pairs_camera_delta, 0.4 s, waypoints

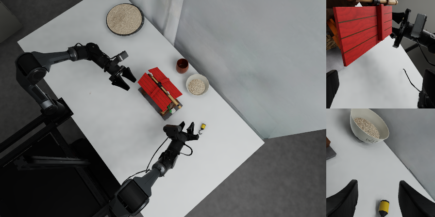R 119 79 1020, 45 -65 62, 82 3 -57, 46. L -158 -122 996, 74 64 19, -18 46 -87, 96. Camera 1132, 0 -26 -97

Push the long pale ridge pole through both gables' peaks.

R: position x=+77 y=+37 z=+79 rotation rx=+7.0 ry=-24.1 rz=+19.7 grip=+1 | L: grip=+1
